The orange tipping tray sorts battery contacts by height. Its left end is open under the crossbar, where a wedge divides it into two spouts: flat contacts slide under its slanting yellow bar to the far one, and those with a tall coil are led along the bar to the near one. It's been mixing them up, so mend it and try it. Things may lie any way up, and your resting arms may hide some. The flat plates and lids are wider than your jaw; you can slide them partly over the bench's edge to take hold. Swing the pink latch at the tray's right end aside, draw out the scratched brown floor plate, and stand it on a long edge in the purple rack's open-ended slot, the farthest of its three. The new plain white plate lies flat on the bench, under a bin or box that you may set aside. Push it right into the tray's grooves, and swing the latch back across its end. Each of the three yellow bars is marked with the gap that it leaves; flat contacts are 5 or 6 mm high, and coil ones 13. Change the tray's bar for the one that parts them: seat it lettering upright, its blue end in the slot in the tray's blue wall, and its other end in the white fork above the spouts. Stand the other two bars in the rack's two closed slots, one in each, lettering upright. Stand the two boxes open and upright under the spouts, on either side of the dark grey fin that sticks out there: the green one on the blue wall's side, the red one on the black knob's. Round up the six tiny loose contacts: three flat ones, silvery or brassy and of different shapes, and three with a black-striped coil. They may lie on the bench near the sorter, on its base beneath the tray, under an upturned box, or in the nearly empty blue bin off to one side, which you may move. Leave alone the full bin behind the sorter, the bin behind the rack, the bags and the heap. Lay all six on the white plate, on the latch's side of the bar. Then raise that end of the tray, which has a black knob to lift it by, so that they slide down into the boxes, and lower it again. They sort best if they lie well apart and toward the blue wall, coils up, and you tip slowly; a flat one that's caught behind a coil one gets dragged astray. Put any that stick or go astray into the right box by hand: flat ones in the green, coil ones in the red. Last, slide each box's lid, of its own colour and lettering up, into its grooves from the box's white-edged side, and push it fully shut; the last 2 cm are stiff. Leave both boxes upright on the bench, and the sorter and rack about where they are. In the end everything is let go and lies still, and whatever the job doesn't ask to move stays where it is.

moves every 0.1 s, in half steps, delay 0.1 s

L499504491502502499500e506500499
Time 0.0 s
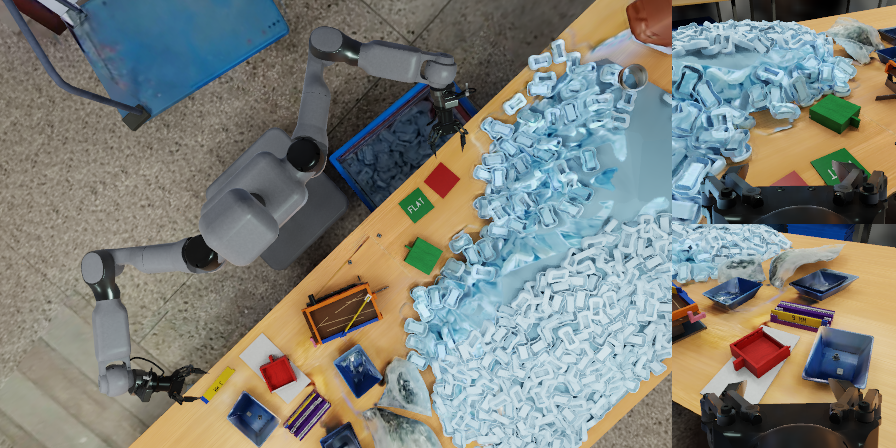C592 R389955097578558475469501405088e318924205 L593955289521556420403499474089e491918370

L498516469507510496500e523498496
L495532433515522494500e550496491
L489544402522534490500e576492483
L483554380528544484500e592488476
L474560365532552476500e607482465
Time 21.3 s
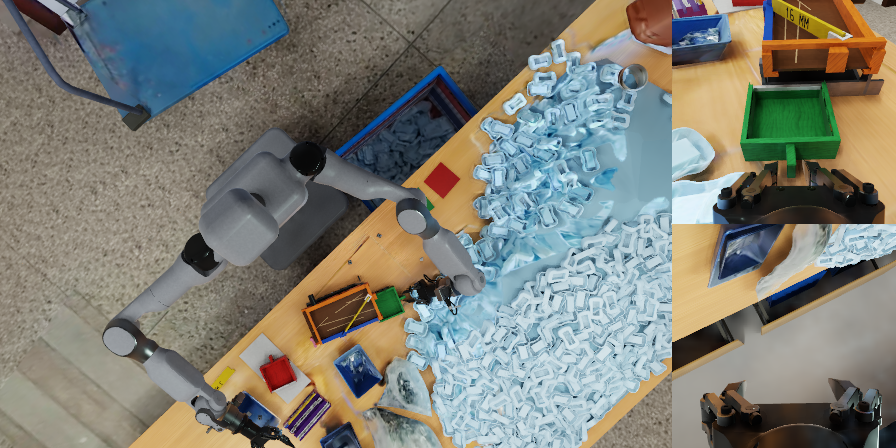C592 R463933052582513444556460573088e338906156 L558999165434569472460499592025e556914249

R577568619473442544500e525462476
R552582616476444546500e525458479
R522586605478448545500e524458481
R499592596482452545500e521460485
R475598584486456548500e521462488
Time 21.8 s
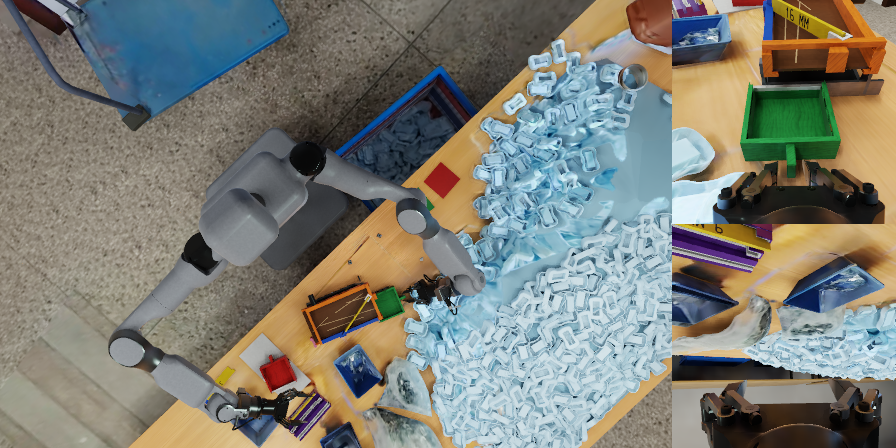C592 R477953082590542484519497598088e344896150 L558999165434569472460499592025e556914249

R457592572486460548500e522462490
R439586559488464547500e518462492
R429580549492466546500e519464493
R422568537493470544500e519468493
R415560525492476542500e514470496
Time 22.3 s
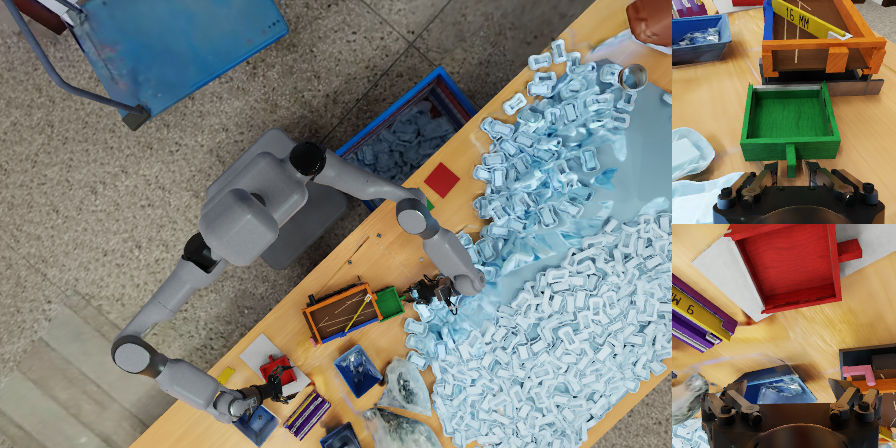C592 R463976099565575507482507598088e349887148 L558999165434569472460499592025e556914249

R414550516493480539500e513472499
R419538513495482535500e513474499
R423528508498486532500e513476499
R430522504497488527500e512480500
R441514498495490524500e507484500
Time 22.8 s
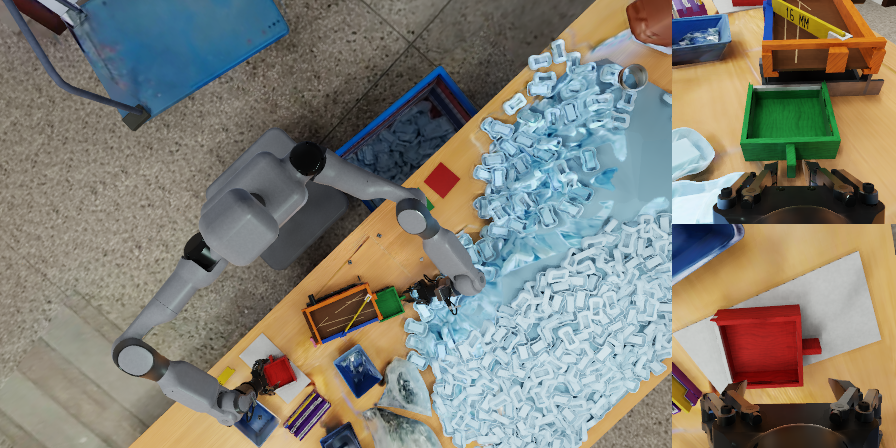C592 R442986102536593511463503593088e352880147 L558999165434569472460499592025e556914249

R451510496497494518500e507486500
R467506499498496513500e504490500
R479504501501498509500e503494501
R491500501e502498499
hold
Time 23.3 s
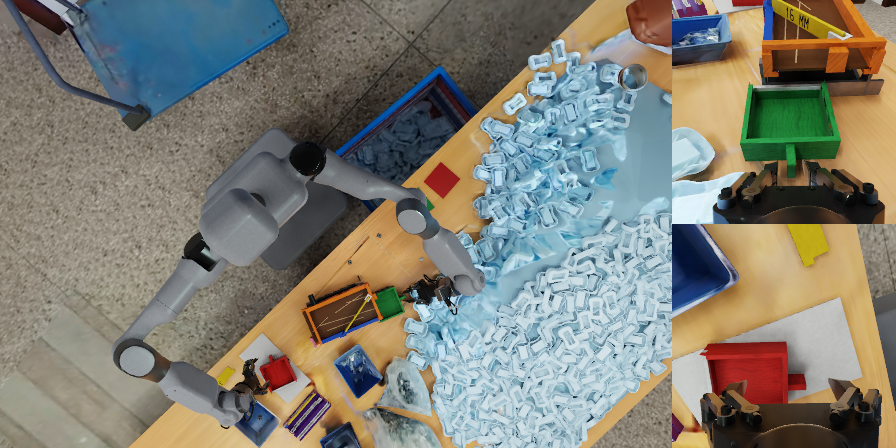C592 R433988102524596511459499591088e353878147 L558999165434569472460499592025e556914249

hold
hold
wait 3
R500500500500500500460 L503498501
R500500500500500500460 L506494503
R505514501500500500460 L512490505
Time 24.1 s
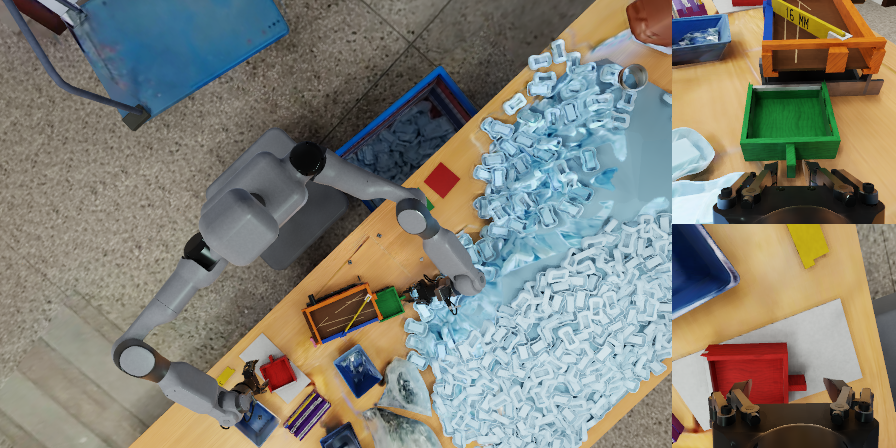C592 R432988102523597511459499591068e354878147 L558999165434569472460499592025e556913249

R508526502500500500466 L516486504
R513540506500498500477 L525478506
R517546506499498498489 L528470509
R514540508 L528474509
R510532506 L519484509
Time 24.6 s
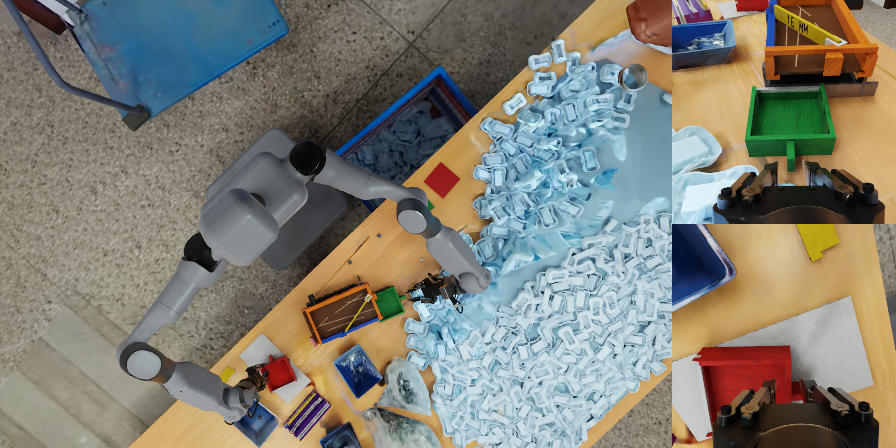C592 R435997102523597511459500591024e357879145 L562998166434569470459500591025e556911249

R508514502500500500475 L506496506
R503504501500500500475
R504498500500500500485
R504498500500500500495
R503498501499500498495
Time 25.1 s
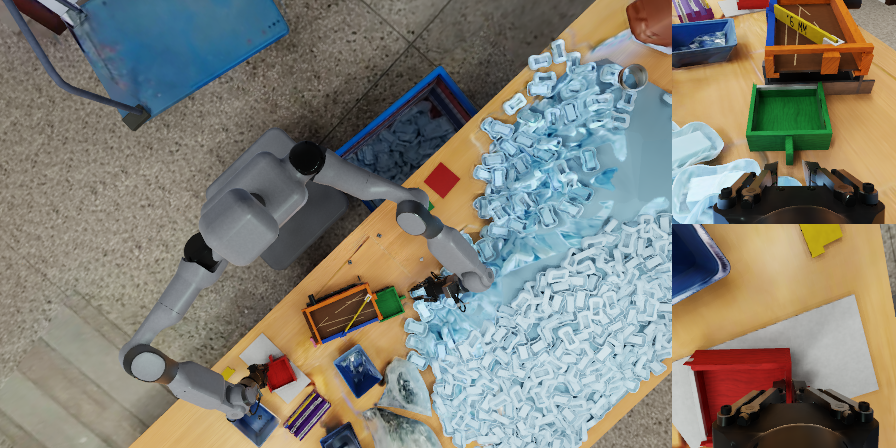C592 R435999103523597511459499591006e359879143 L564997167435570470459500591025e556908249

R503500501499500498495
hold
hold
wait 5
R502480499 L502496508496500493500
R502462499 L505492516492500486500
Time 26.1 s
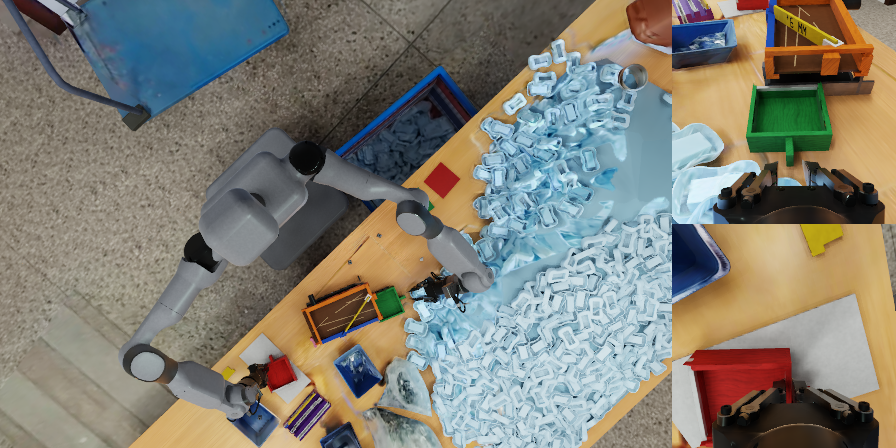C592 R435999103523597511459500591006e357879144 L564997167436571470459501591025e556906250

R496436525 L507482531490500478500
R490420554 L504478539485500471500
R500414583 L501472548481504465500
R506420596 L500472556482504462500e503412619
R524436611 L499472561484508456500e497428629
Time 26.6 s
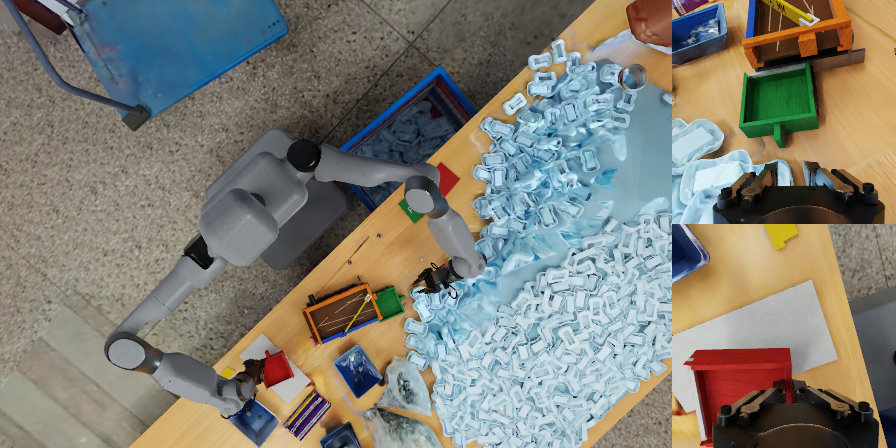C592 R434981114523597510460500592006e347878152 L569994175457581460463524590025e559884269

R538448617502500499495 L499472561481510451500
R552462620 L496472565483516447500
R561472620e522460498 L500478574489520446500
R569480622e540450486 L502482578496526446529
R566486619 L503486580502530448529
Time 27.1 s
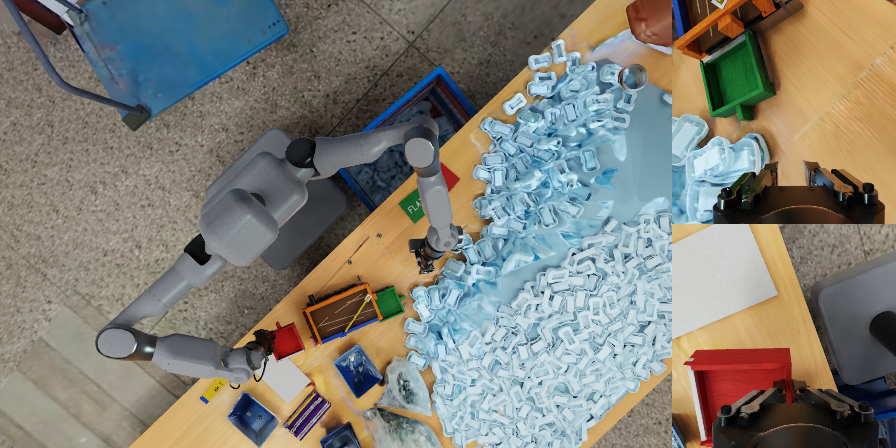C592 R447970143524596511461500592006e346872157 L574989193494588453493546588030e555870298

R570492619 L507492582512536453525
R574496614e609400484 L509498585520540458510
R575502611e629404487 L515504589526544469505
R576504609 L514512591532546479500
R580508608 L523518593537548488500
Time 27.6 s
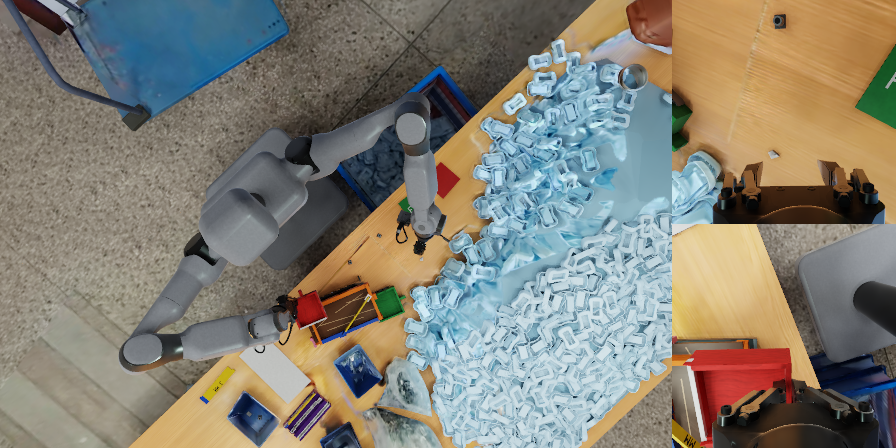C592 R467968172524596511461499592006e371853153 L578989215512593466542526587059e549864311

R585508605e671414534 L524522592538548498500
R589514601498498501495e681412563 L528528583534542506500
R593516587 L528534574531536510500
R597522587 L519526552521524508500e504480440
R604526585e647500548 L516516530512514505500e494462427
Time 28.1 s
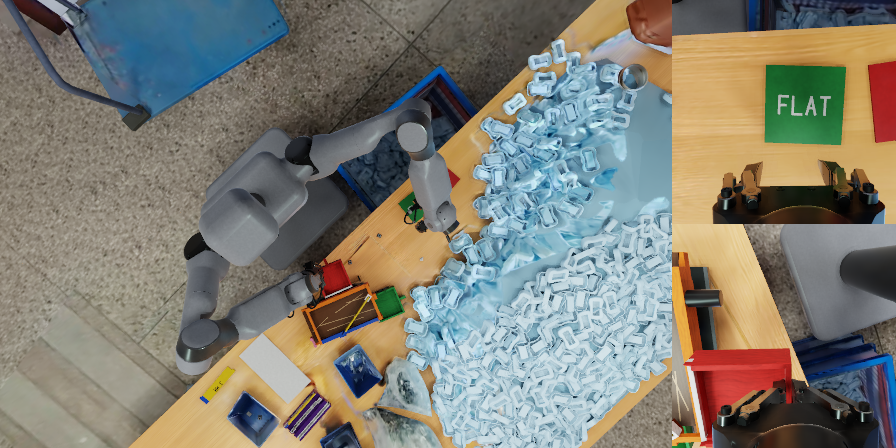C592 R491972201523597510461500592006e417838162 L582996237500600494575504566059e549861304

R605536573501500497495e638524533 L513508518507506500500
R608544562 L508504509
R605564536 Le489476462
R603576514e605596478 Le485468451
R581578485499504498495e571604451 L506498503
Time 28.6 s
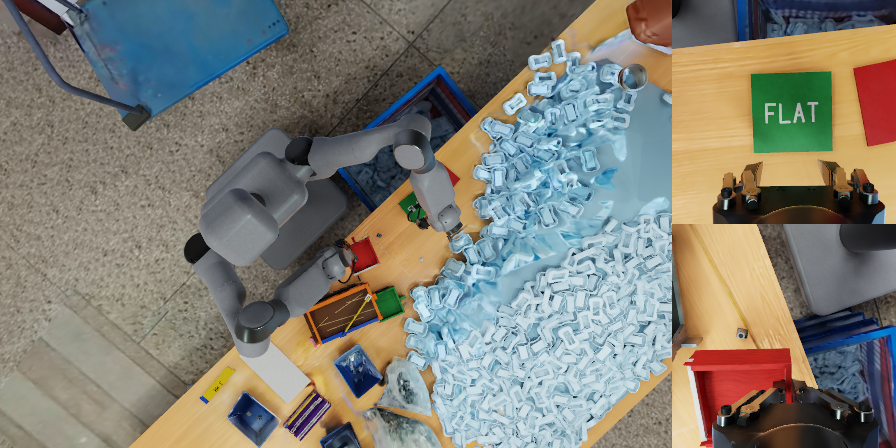C592 R513985213523597510460500592006e446845168 L583997239500600497577502564059e548855294

R562570475 L504500502
R535546468 Le487480459
R515528466e494552455 Le482474446
R507514477e485546451 L506500503
R504508491 L505502504
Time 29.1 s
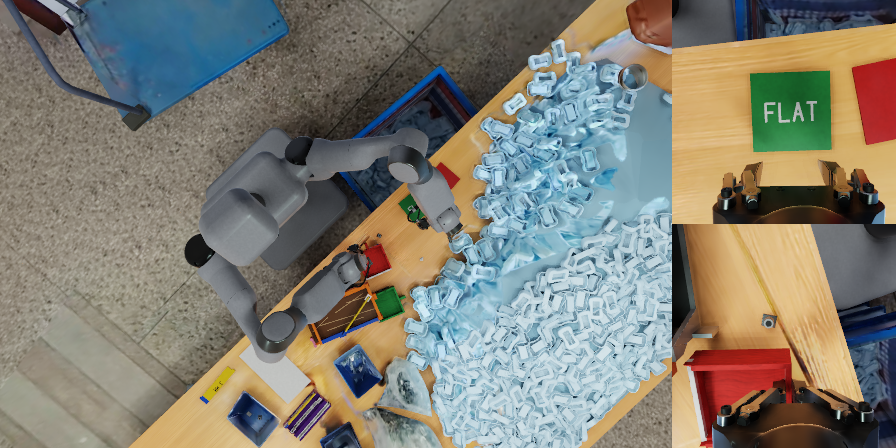C592 R523998207523597509461501592006e455863159 L583996239500600497577502564059e544850285

R505500497 Le490490471
R504498495 Le490490471
R505498497 L504500502
R505498497
hold
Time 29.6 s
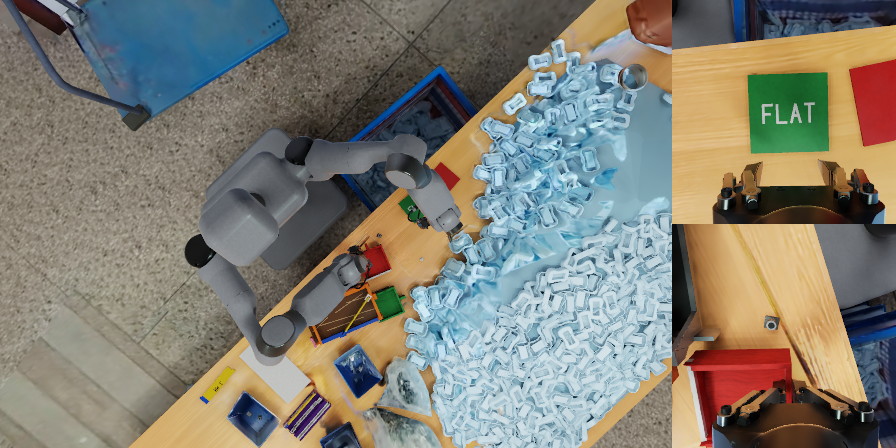C592 R523998206524597510461500592006e454866156 L583996240500600497577502564059e543848281

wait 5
R502502487
R502504476
R503506461
R504508456501500502495e479518473
R503508454e479520473
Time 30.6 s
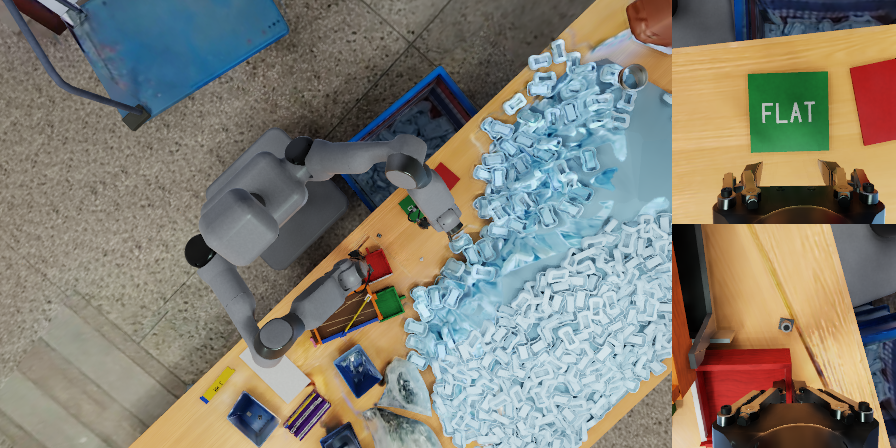C592 R524999201524597510461500592006e452867154 L583997239500600497577502564059e543848281

R504508460
R501508469
R497510476
R496506489501500502517
R497504495500500500517
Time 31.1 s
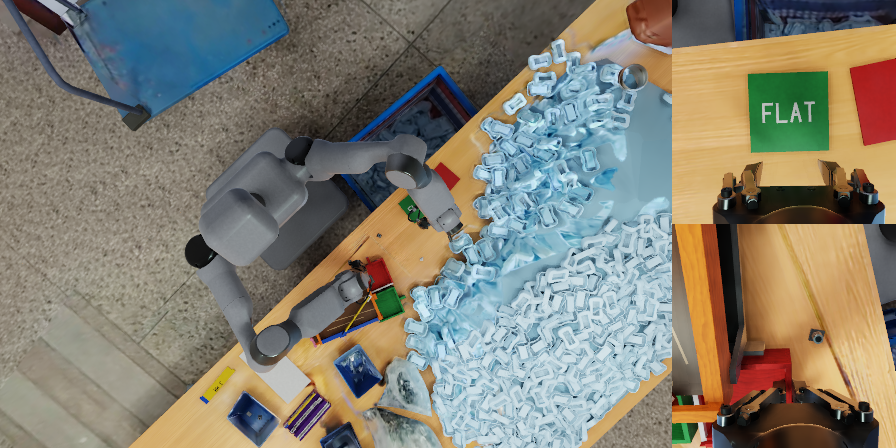C592 R525999194523597511461499592007e449870150 L583997239500600497577502564059e543848281

R500502496500502500514
hold
R497502499
R497502499
R497502499
R497502499
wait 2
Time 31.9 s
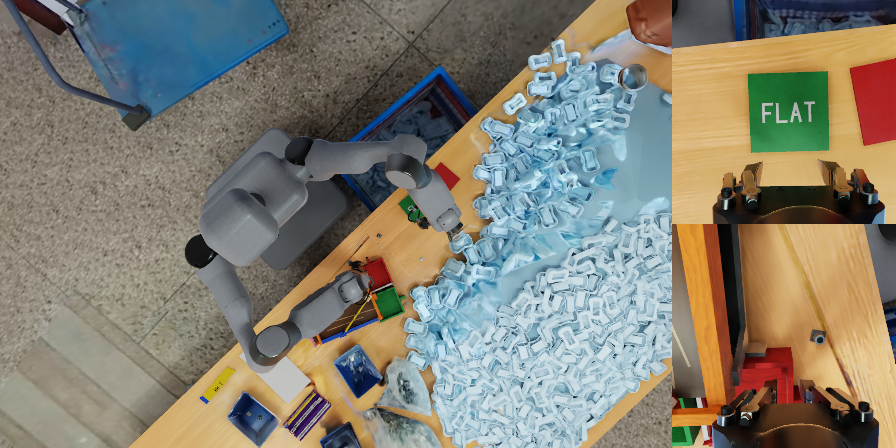C592 R525999193523597511462499592021e448869149 L583997239500600497577502564059e543849280

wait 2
R495486499 L502518496502500499500
R492470495 L508536493504500500500
R490434487501494497500 L505542497e508518442
R488406484501488495500 L503538498e501514443
R493392460499478491500e429418514 L498524508
R493392444499468491500e428416524 L495512512
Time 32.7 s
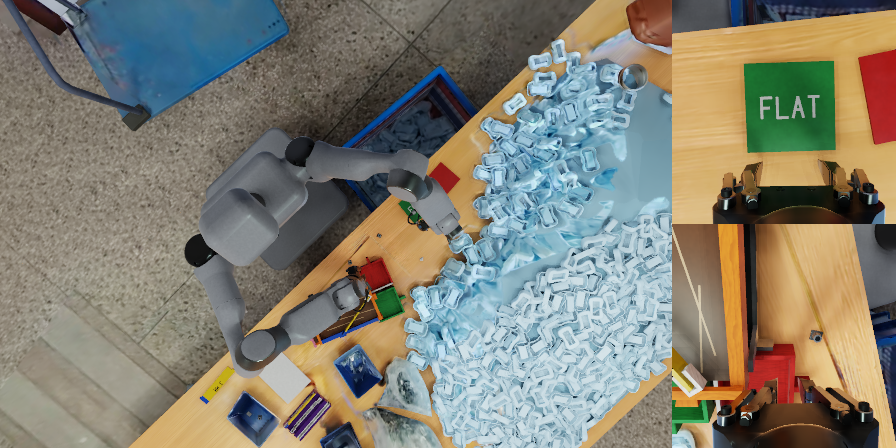C592 R522986190524596514455499589021e439861149 L584999238500600498577501564059e545852272

R490402413494466497495 L485504518
R490414397491466501495 L473502530e484482493
R492438384485464506495 L463502543e481478495
R490458373481464511500e510474529 L457502549
R494498392477472520500e547494528 L455502550
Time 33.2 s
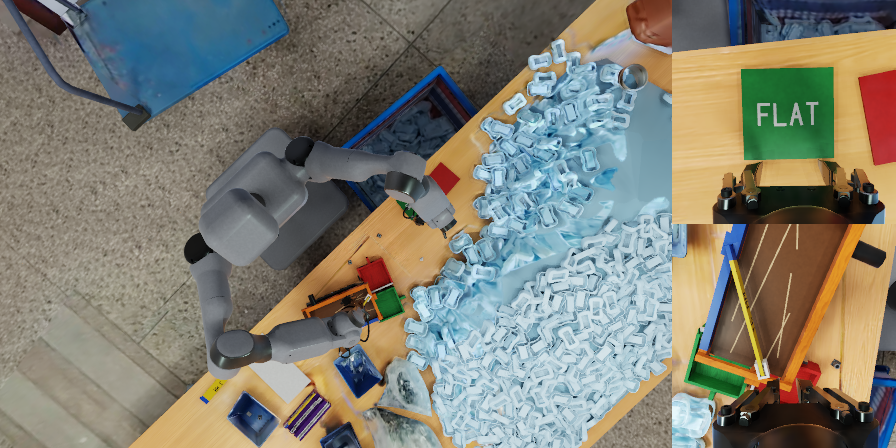C592 R517966168516598514427502568017e428848153 L580999244501600498577500564060e543849271

R496528407475480524500 L457502549
R497538448483486519500 L462502541
R500530468488492512500 L468502533
R502514487493496504500e506524483 L478502522
R502504496e490524471 L483502515
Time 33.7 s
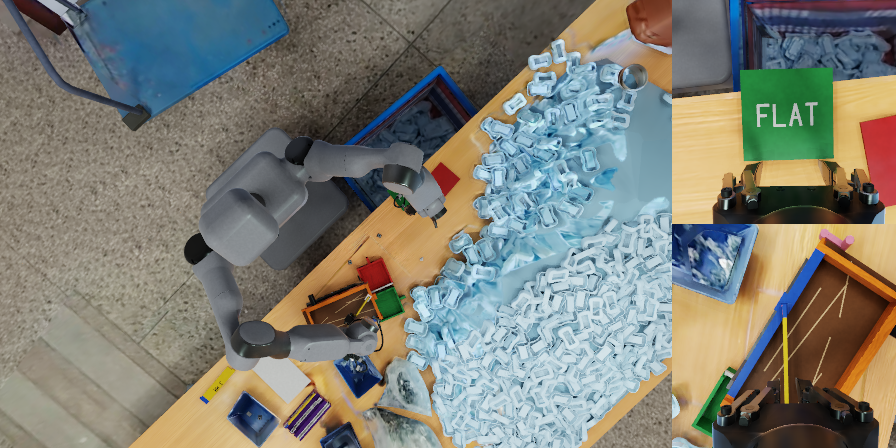C592 R516972151499600499417500556016e439850158 L573999252501600498577500564060e541846276

R502498503 L489502509
R502498503 L492502507
L494502506
L494502506
L494502506
L494502506
L494502506
L493502504
L495502503
L497502502
L497502502
L497502502
L497502502
L497502502
L497502502
L497502502
L497502502
L497502502
R500514500 L499484498
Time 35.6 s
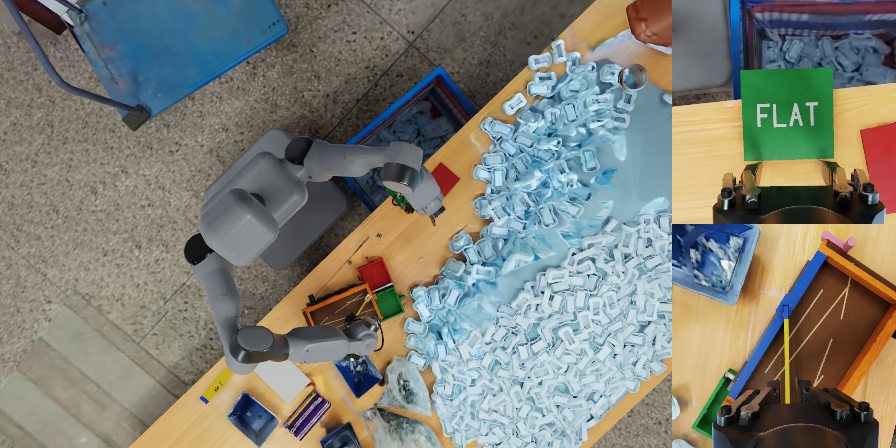C592 R516972151500600500417500556016e438852155 L572999253501600499577500564060e540845277

R500526500 L501468495
R498542501 L540454497499496498500
R497550502e506536475 L570450508498492497500
R495546503e506536475 L615466523499488494500
R500534507 L636486529498484497500e527530491
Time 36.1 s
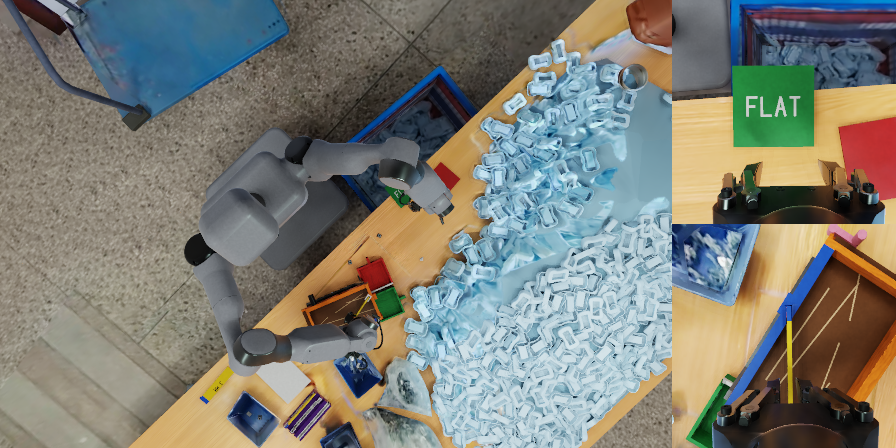C592 R516980151500600499418501557016e440857152 L578998256499600500574501567060e539844279

R500516504502500499484 L643496534498482497500e536542479
R498506501500500500484 L638496537501484495500
R500502500500500500492 L603494525501488495500
L573494513500494496500
L536496502e506512471
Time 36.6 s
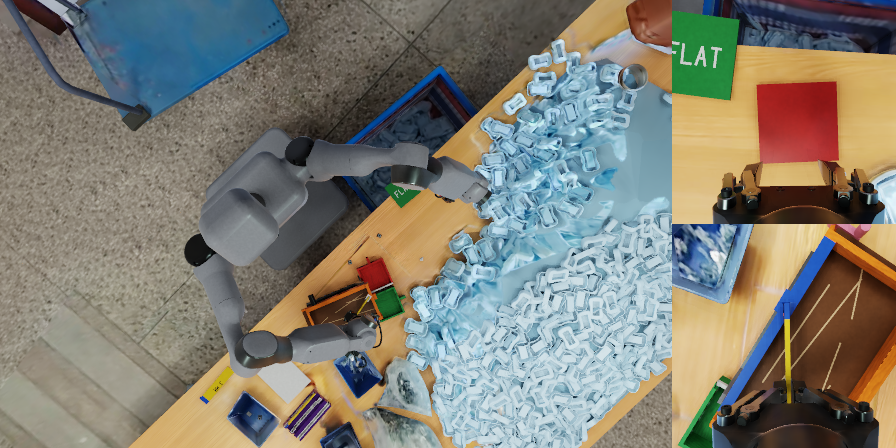C592 R516983151500600500418500557005e440859150 L605997265500600500565500576060e546852277

Re498508492 L519496496e499504470
Re498508492 L510496497
L509496495
L508496493
L507494491
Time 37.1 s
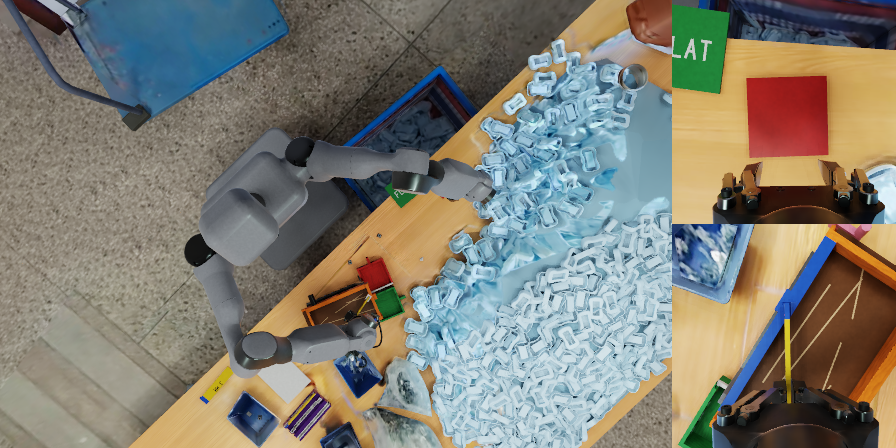C592 R516983151500600500418500557005e440860150 L608997265500600500564500576060e546854274

L507494491
L508494493
L508496493
L507496491
L507494491
L507494491
L507496491
R500488500 L507496491
R500474500 L507494491
R501448497 L507494491
R500434496 L507496491
R481452456 L507496491
R463476417500504500496 L507494491
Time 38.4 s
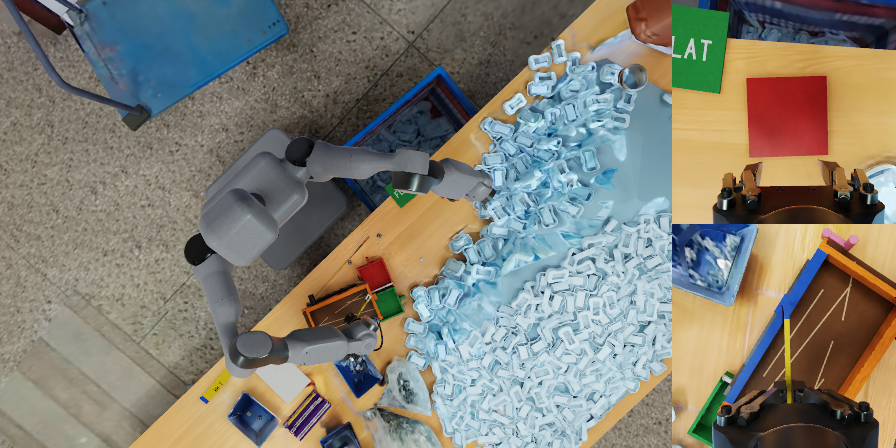C592 R515974150500600500417500556004e436856150 L608997265500600500564500576060e546854274

R446496388500508500496 L507494491
R445502384 L507496491
R442508378500506500496 L507496491
R443512380498506501496 L507494491
R442516378498506501496 L507494491
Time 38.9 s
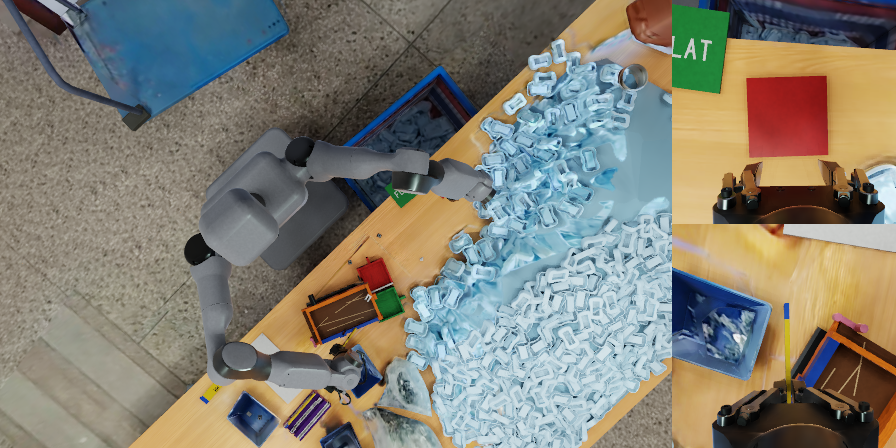C592 R502974123500600500419500559004e425858144 L608997265500600500564500576060e546854274

R442518381500506500496 L507496491
R441520379500506500496 L507496491
R442522378500506500496 L507494491
R442524378498506501496 L507494491
R442526378498508501496 L507496491
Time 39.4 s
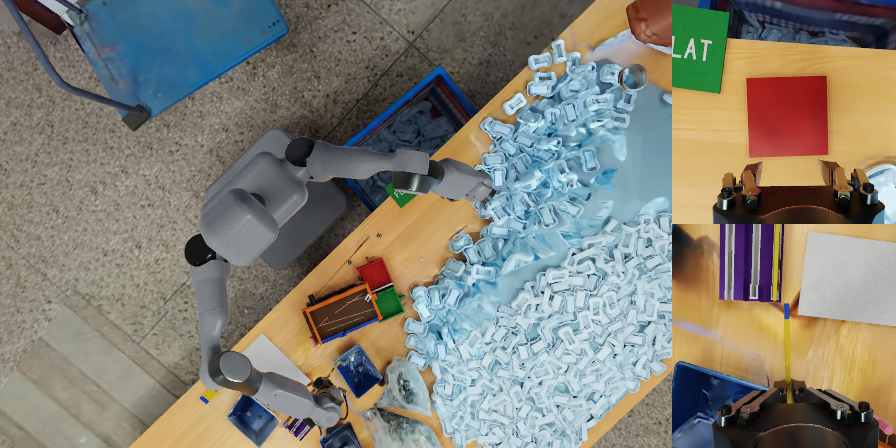C592 R488979093500600501421500562004e420867138 L608997265500600500564500576060e546854274

R443530380498506501496 L507496491
R441532377498506501496 L507494491
R444534385498506501496 L507494491
R447532390497508499496 L507496491
R467522424 L507496491
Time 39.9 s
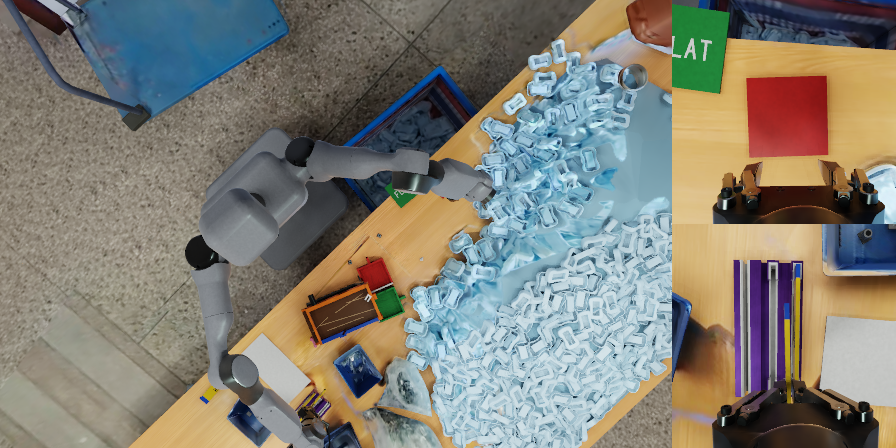C592 R473989062500600501424499565004e423883132 L608997265500600500564500576060e546854274

R483510452 L507494491
R497500476 L507494491
R498500485 L507496491
R501498495 L507496491
R503496501 L507494491
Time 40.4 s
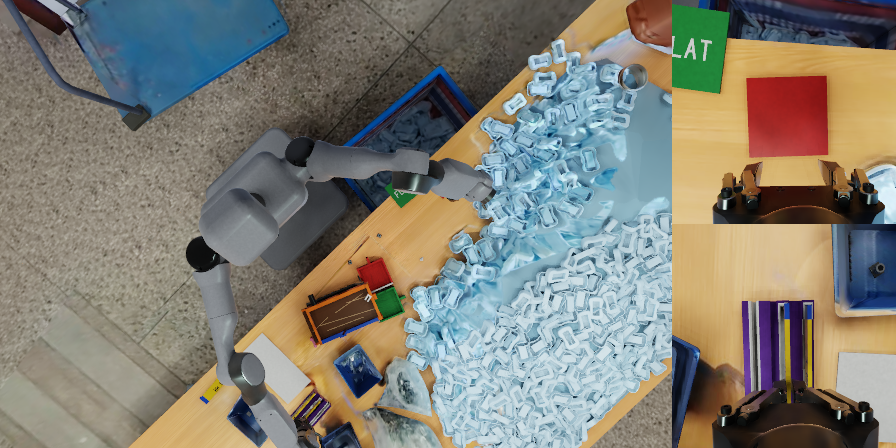C592 R470991056500600500425500566005e425892131 L608997265500600500564500576060e546854274

R503496501 L507494491
R503496501 L507496491
L507496491
L507494491
L507494491
L507496491
L507496491
L507494491
L507494491
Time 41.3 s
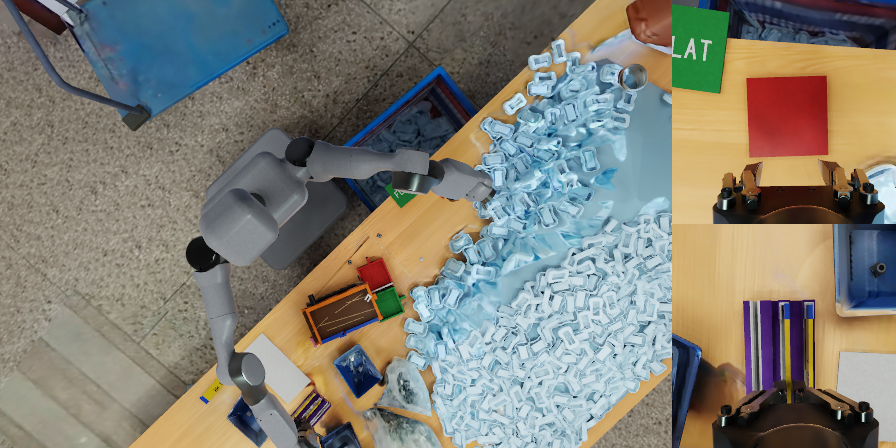C592 R470991056500600500425500566005e426893131 L608997265500600500564500576060e546854274

L507496491
L507496491
R502510499 L507494491
R502518496 L507494491
R502528496 L507496491
R501528497 L507496491
R501528497 L507494491
R501526497 L507494491
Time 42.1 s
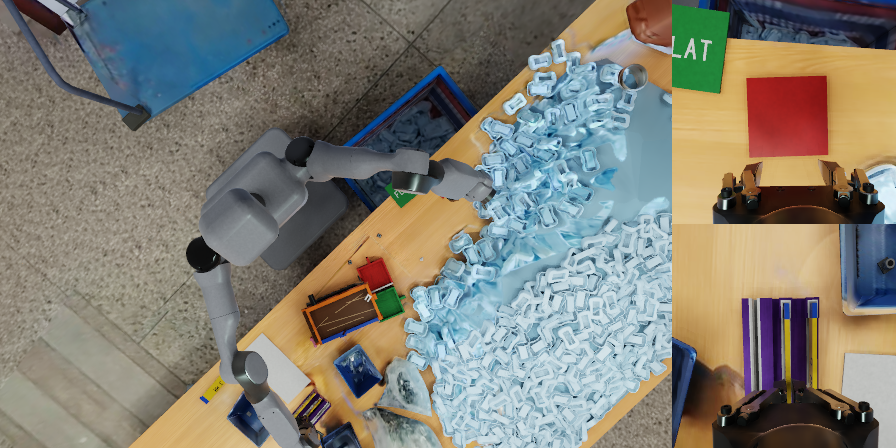C592 R471996055500600500425500566005e427896131 L608997265500600500564500576060e546854274

R502516499500500500514 L507496491
R500504500500500500510 L507496491
R499500498500500500507 L507494491
L507494491
L507496491
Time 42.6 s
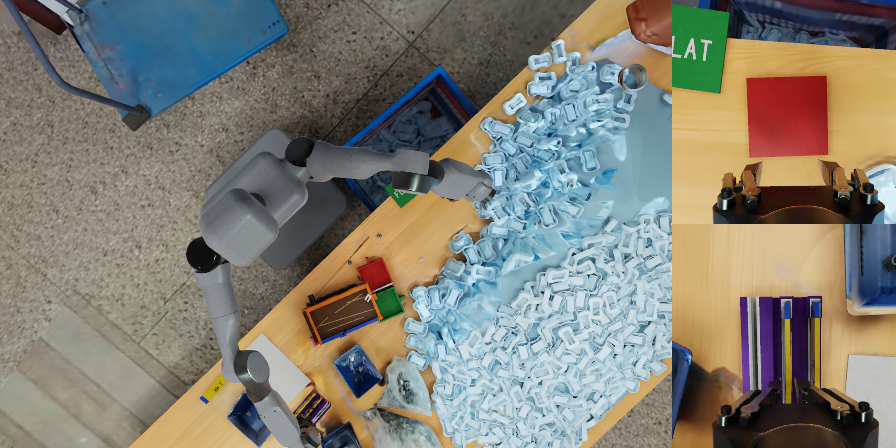C592 R471998055500600500425500566014e428898131 L608997265500600500564500576060e547854274

L507496491
L507494491
L507494491
L507496491
L507496491
L507494491
L507494491
L507496491
L507496491
L507494491
L507494491
L507496491
L507496491
L507494491
L507494491
L507496491
L507496491
L507494491
L507494491
R500484500 L512512488
R500468500 L516528484496500498500
R499452503494514494500 L513536487
R495448508488526491500 L509532492e509524464
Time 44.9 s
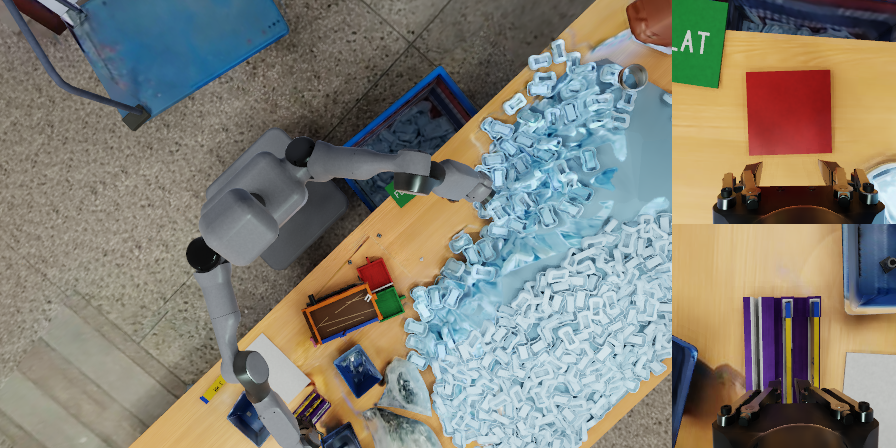C592 R471994055501600499426501567014e426894132 L609999264500600499564501577060e548856273

R491462519484538489500 L506518494e501514458
R494484534482548485500 L504506502
R489500541484554481500 L493500511
R490502543487556478500 L480500517
R492506542492558479540 L469498525
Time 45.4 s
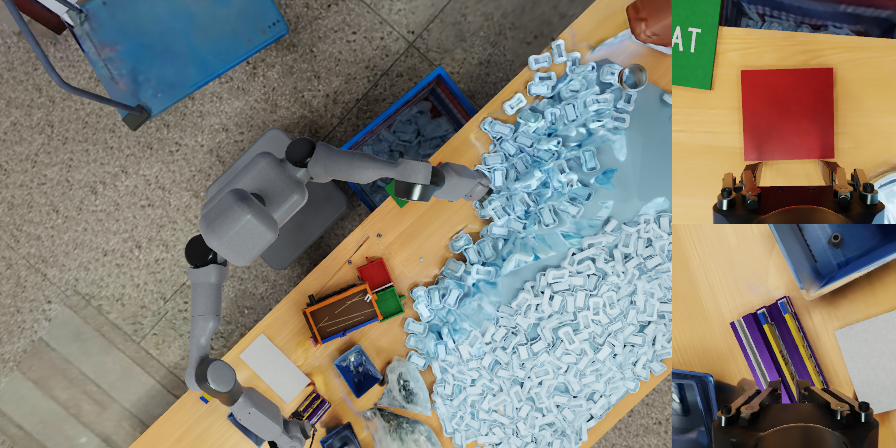C592 R469987058511597479464523590014e405876132 L608999266501600498564501577060e549858269

R497506541498556478540e436496505 L463498531e485478502
R497508539504556479540 L461498532e485478502
R490510531508556482526 L459498533
R494514529512550486515 L468498528
R493516527514544489506e514482504 L475498521
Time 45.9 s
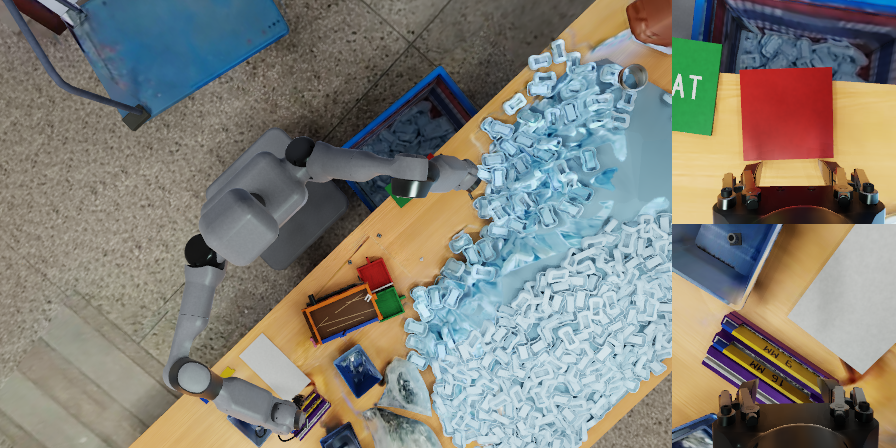C592 R467988066516595473520524595066e391877133 L598999274501600498564500576060e546854271

R492516521515544494500e542462508 L487498510
R486516515519548496500 L495498503
R484520512521548499500
R483524510522548501500e576470511 L503498498
R485518506515536503500 L503498498
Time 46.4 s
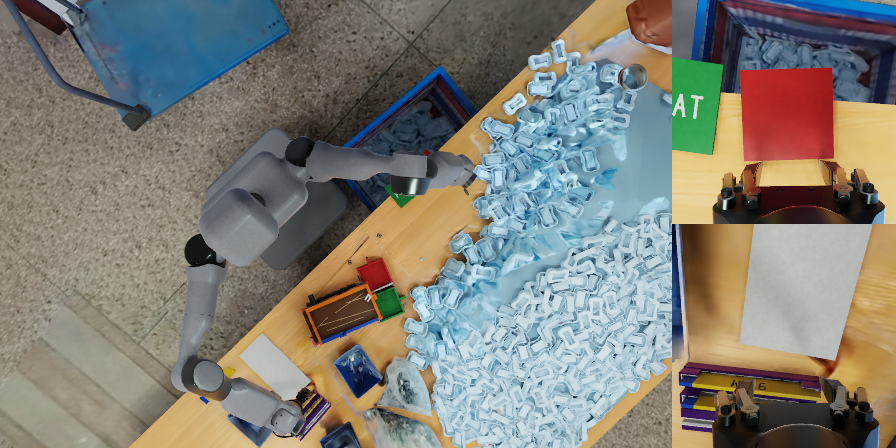C592 R467994074513598486560504580069e400871134 L595999277501600499564501577060e545852273

R484510496508524502500 L502498496
R487506498504512502500 L502498496
R489504497e516494504 L504498495
R495502499e509494504 L504498495
R496500498 L504498495
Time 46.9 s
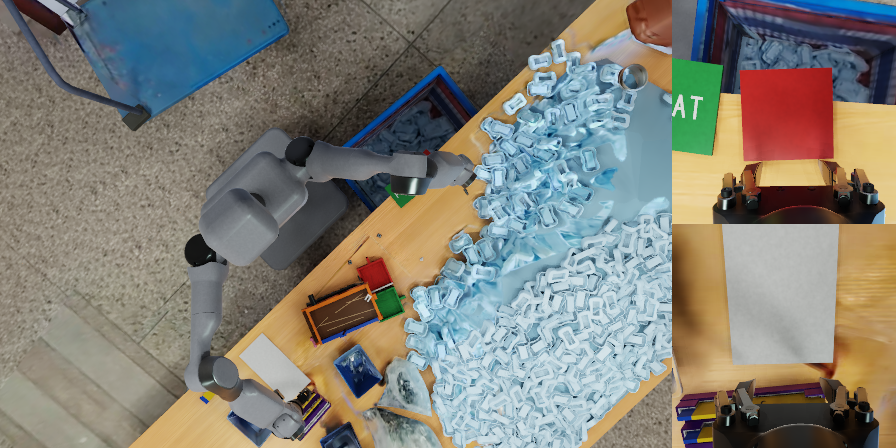C592 R466996075510599490571500570069e409868135 L595999277501600499564501577060e545852273

R496498498 L504498495
R496498498 L504498495
R496498498 L504498495
R495500499 L502498496
R495500499 L503498498
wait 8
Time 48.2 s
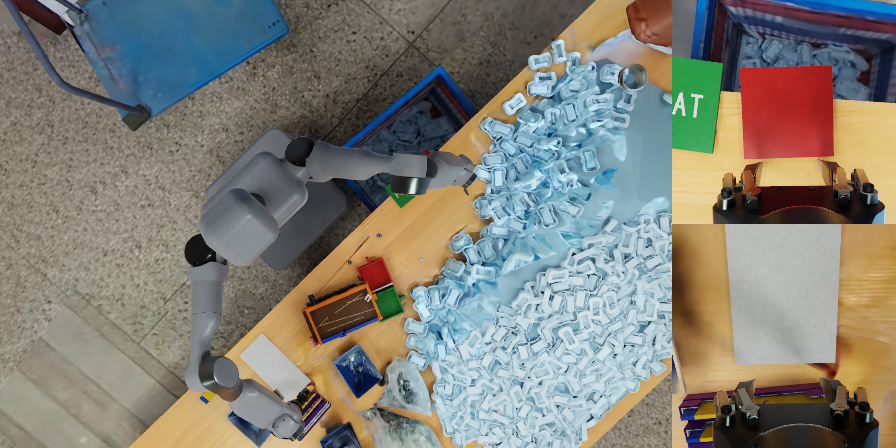C592 R465996074510599490571500570069e411869136 L596999276501600498564501577060e544851273

R501518497 L505484497
R501536495 L509468492
R502544496e541514499 L509456492
R505538497e549508504 L505454497
R496520498 L500472500
R490510503 L497492502
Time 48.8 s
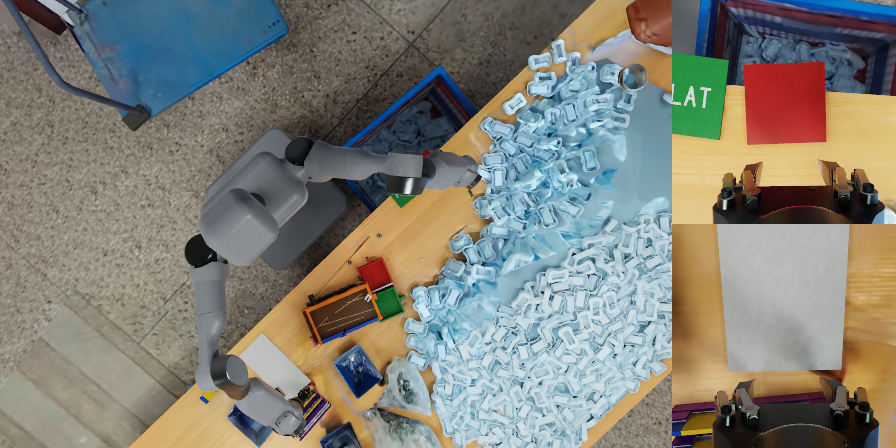C592 R465999074510599490571500570069e416870135 L598996275502600498565500576060e541848273

R489502513 L492502502
R480502521e514474515 L492502502
R470502532e513466518 L494502501
R461502539 L494502501
R461504544 L494502501
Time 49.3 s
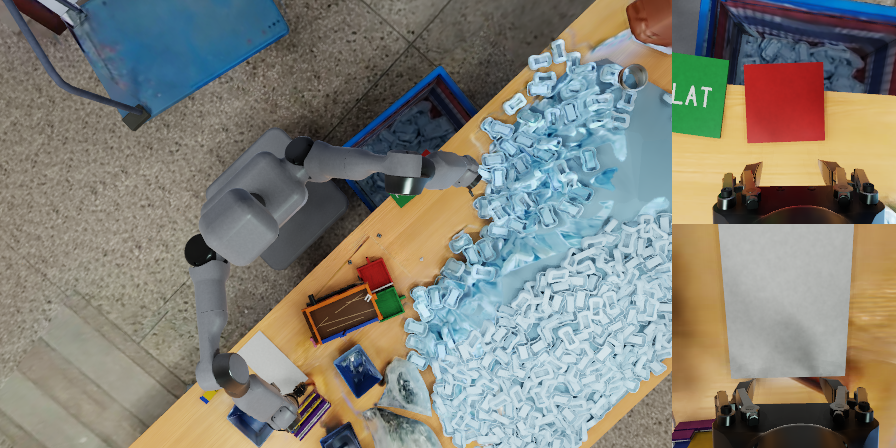C592 R461999078510599489571500570069e417866138 L598996275502600498565500576060e541847273

R462504546 L494502501e499502487
R461502544e493470516 L494502501e498502485
R459502545e497470518 L495504503
R467502538 L495504503
R476502530 L494504501
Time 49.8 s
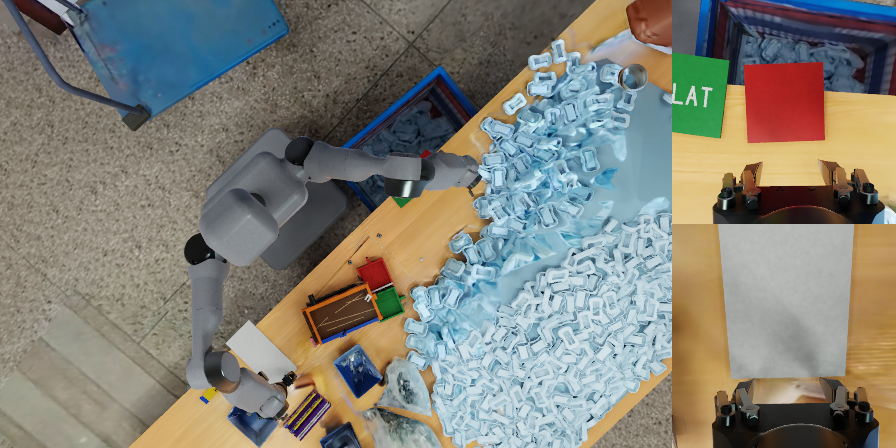C592 R451999088510599489571500570069e412859141 L598995275502600498565500576060e540847271

R485502518 L494504501
R490502511 L496504500
R494502506e511496503 L495504503
R497502502e512498505 L495502503
L497502502
